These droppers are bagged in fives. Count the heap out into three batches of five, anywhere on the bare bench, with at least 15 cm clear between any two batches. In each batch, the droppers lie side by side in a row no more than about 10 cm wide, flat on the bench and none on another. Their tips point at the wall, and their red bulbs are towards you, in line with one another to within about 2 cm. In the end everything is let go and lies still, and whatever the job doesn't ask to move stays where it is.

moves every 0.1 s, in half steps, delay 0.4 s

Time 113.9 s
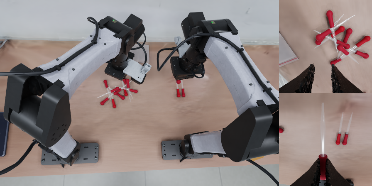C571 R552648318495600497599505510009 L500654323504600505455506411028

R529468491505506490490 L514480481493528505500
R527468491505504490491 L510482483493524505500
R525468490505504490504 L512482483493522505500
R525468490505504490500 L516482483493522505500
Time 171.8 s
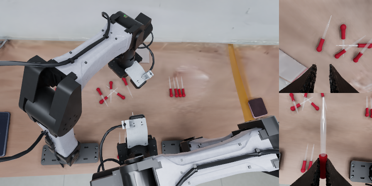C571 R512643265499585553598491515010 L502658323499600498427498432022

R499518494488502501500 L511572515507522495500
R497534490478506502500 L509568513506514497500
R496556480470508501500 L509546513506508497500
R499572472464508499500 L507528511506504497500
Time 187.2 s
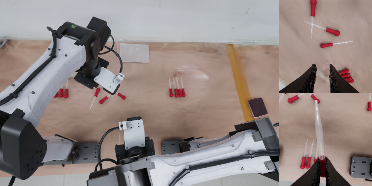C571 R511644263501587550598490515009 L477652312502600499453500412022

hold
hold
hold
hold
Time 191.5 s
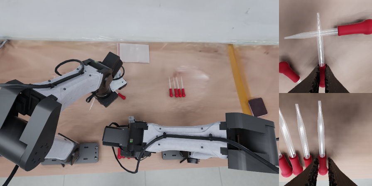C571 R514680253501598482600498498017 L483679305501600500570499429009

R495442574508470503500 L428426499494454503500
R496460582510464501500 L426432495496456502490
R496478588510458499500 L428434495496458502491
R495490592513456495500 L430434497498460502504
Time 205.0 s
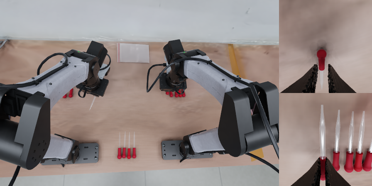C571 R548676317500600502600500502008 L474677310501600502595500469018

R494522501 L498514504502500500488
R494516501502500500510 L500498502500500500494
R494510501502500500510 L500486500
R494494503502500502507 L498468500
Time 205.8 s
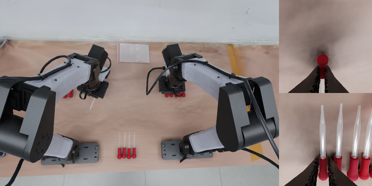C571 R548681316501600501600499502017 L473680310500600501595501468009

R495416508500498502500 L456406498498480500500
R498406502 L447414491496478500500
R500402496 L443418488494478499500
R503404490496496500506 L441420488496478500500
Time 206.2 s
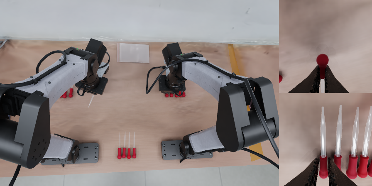C571 R548678317501600500600499502017 L472671313500600503596501471009

R505404486494496499506 L443420490496480500500
R507404485494496499500 L443420490498480500500
R510404483494496499500 L443418490498480498500
R512404481496494500500 L443420490498480498500
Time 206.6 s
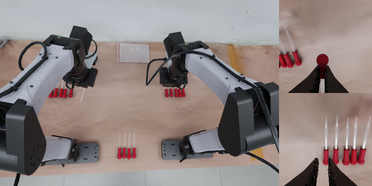C571 R547667320500600501600500502019 L463661314499600502599501483009

R512404479496494502500 L443420488498480498500
R510416477496494502500 L455432486496486498500
R510428477496494502500 L465446483494490497500
R506448476496494500500 L484466480492494497500
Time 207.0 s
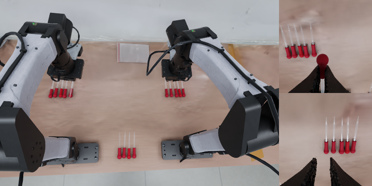C571 R546655321501600500600499501022 L453652316499600503600501495009

R506462478498494502500 L494478481492496497500
R504470480 L500486484494498497500
R504474484 L499488488
R503474486 L499486490
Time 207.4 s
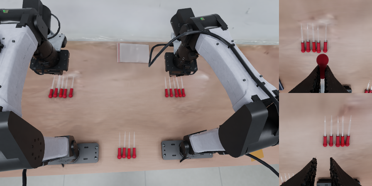C571 R547647321501600499600499502022 L446644317498600504600502502009

R503474488 L499486490
R501474490 L501488492
R500482496 L500492496
R498492498 L502496496
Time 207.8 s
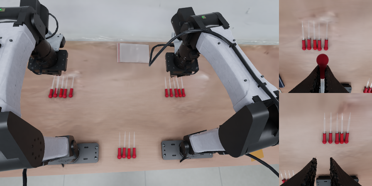C571 R548647320501600497600499503022 L446644316498600503600502502009

hold
hold
hold
hold
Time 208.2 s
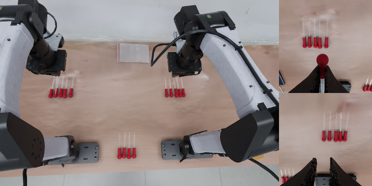C571 R548643318501600499600499505022 L446642315499600501600501503009

hold
hold
L500498502500546500500
L500498502500592500500
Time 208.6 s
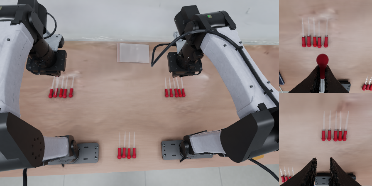C571 R548643318501600499600499505022 L446642315499600501600501503009

L500498502500630500500
L500502500500650500500
L514514499500628502500
L526524498500604502500
L550538499500582502500
L570546501502572502500
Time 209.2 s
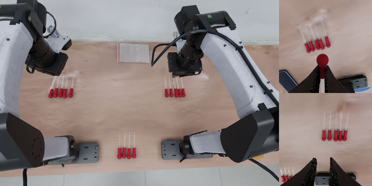C571 R548643318500600499600500505022 L446642315500600502589501455009

L582546504504566502500
L582544508508560503500
L579544510508556503500
L577546509508554503500
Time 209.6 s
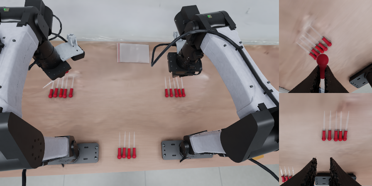C571 R548643318500600499600500505022 L452646314500600499560499420009

L577548511508552503500
L577552509506552503500
L577558509504552504500
L578562507504554504500
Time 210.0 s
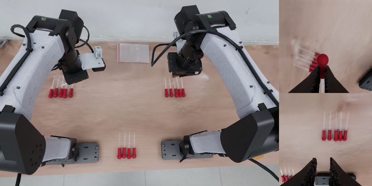C571 R548643318500600499600500505022 L466651314501600500533500406009

L580562508503554506500
L578560507503554506500
L578558507503554506500
L577558509505554507500
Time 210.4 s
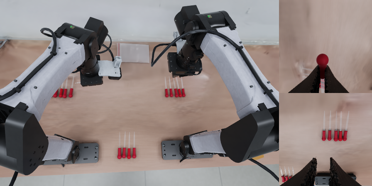C571 R548643318500600499600500505022 L479656315501600502507501400009

L575554511508554505500
L573550515508554505500
L554546519510554503500
L540542520510556503500
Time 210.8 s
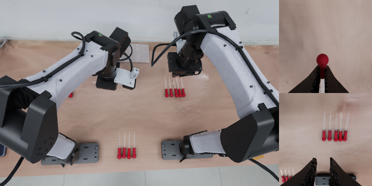C571 R548643319500600499600500505022 L491664314501600500480500402009

L521546516508542503500
L509552511505528507500
L501546506503516506500
L498538500501510508500
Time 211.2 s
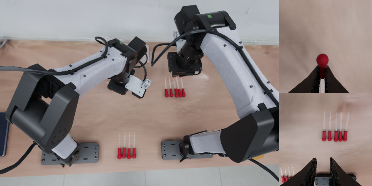C571 R548643319500600499600500505022 L501670314501600500456500410009

L496530496501506508500
L494526495501506508500
L495526493501504508500
L495526493501504508500
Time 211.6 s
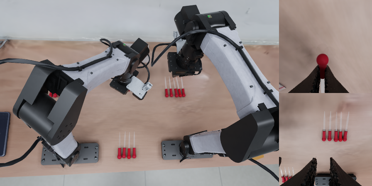C571 R548643319500600499600500505022 L502673316502600501447502415009

L495528493501504506500
L496526498
L498524502
L502522504
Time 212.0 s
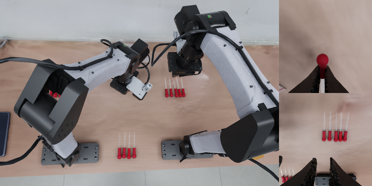C571 R548643319500600499600500505022 L502675316501600501447502415009

L500518502502500500509
L500512502500500500509
L500492502500500500507
L500478504
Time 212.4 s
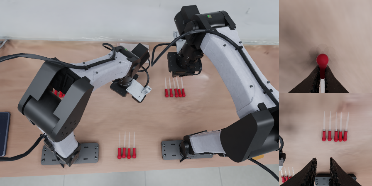C571 R548643319500600499600500505022 L502679315499600502446501416009

L495454506500498500500
L489432507500494500500
L465418507500480500500
L440410502500466498500
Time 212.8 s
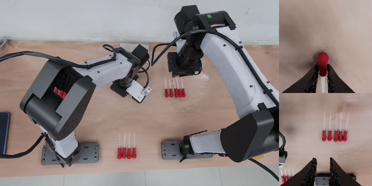C571 R548643319500600499600500505022 L502680316499600502445501416017

L414424498500456498500
L402442497500452498500
L401456488498452498506
L400466476496452500506
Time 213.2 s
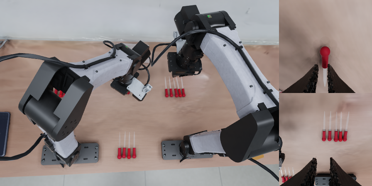C571 R548643319500600499600500505022 L500674317499600502448501414017

L404454477496450500500
L408440477498450498500
L404428479498446498500
L400420476496444496500
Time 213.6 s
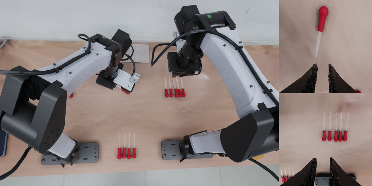C571 R548643319500600499600500505022 L485668319499600503469503405022

L400414476496442496500
L403408481499440494500
L410408477499442494500
L412410473499444494500
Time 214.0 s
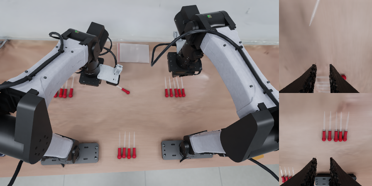C571 R548643319500600499600500505022 L469661318498600502494502400022

L432424471497454494500
L453436471499464492500
L480454474499432492500
L496466478501392492500
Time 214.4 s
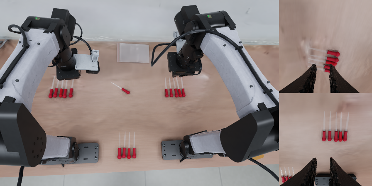C571 R548643319500600499600500505022 L452650319497600502523503403022

L506470482503360492500
L505472486505342494500
L507472489507332495500
L505474490507328495500
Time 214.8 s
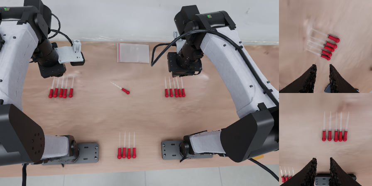C571 R548643319500600499600500505022 L445646317497600500548502412022

L505474492507372495500
L505474492507416495500
L505474492507452493500
L505474492505470492500
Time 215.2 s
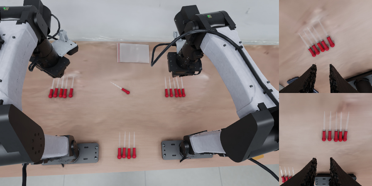C571 R548643319500600499600500505022 L446646316497600499594503466022

L505474492505480494500
L505474492505486494500
L503476494507490495500
L502482496504496496500
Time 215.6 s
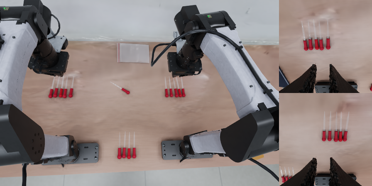C571 R548643319500600499600500505022 L446646316497600499600503496022

L502488498
hold
hold
hold
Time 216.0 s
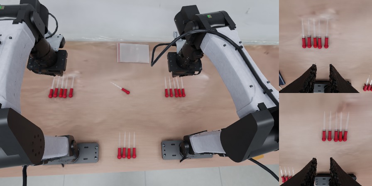C571 R548643319500600499600500505022 L446643315499600501600501503022

hold
hold
hold
hold
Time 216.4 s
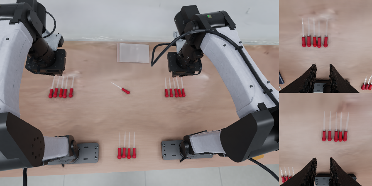C571 R548643319500600499600500505022 L446642315500600501600500503022

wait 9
L516506502500494500495
L532510501500488500495
L558514502500478500500
L576520501500468500500
L584524500500462500500
L583526498500456500500
L582526500502452500500
L582530502502450500500
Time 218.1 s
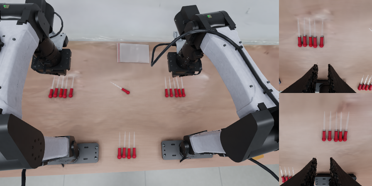C571 R548643319500600499600500505022 L454642315500600501600500506018

L584532502500450500500
L582534504500448500500
L582534504500448502500
L584530504500450500500
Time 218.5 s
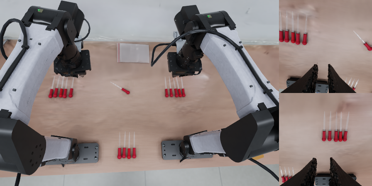C571 R548643319500600499600500505022 L468644315500600502598500521018

L584528506502450500500
L581522510504452500500
L561512514506460499500
L555508515506464499500
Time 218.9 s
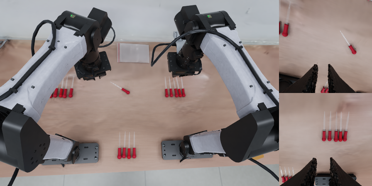C571 R548643319500600499600500505022 L481648314499600500593501538018

L547508513504468498500
L547510511504472498500
L542512506502476498500
L533510507502480498500
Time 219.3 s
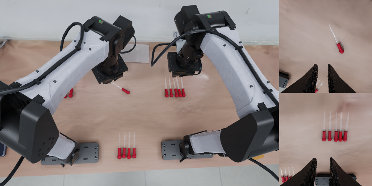C571 R548643319500600499600500505022 L491650314499600499585502552018

L529508507502482498500
L529508507502484498500
L528508505502486498500
L530508505502488498500
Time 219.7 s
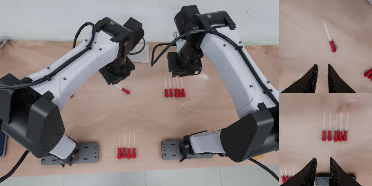C571 R548643319500600499600500505022 L497652315499600499580502560018

L528508505502488498500
L524506504502490498500
L518506506502490498500
L514506505502492498500
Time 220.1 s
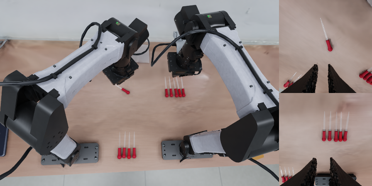C571 R548643319500600499600500505022 L500652315499600499577501564018

L512506505502494500500
L512506503
L512506503
L508504503
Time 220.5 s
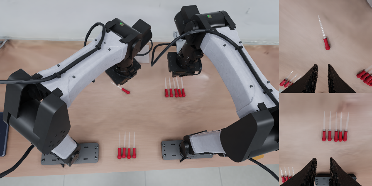C571 R548643319500600499600500505022 L501652315499600500576501566018

L504502504
hold
hold
hold
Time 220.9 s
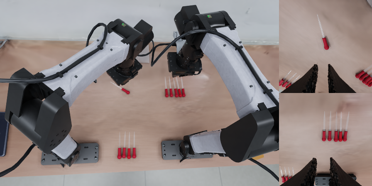C571 R548643319500600499600500505022 L503653315499600500575501566018

hold
hold
L498516500500492500500
L498532500500484500500
